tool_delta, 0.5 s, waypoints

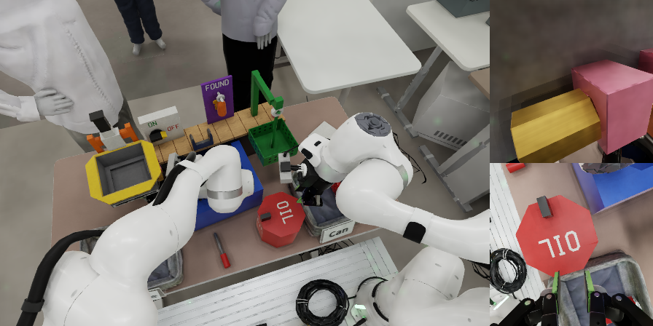R 162 778 346, -26 97 -1, -5 0 100, 32. L -321 806 385, -100 5 -2, -2 0 100, 56. Camera 988, 0 86 50, 100 0 0

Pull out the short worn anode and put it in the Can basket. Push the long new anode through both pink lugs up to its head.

R530596469489523520499 L500501476500500500514
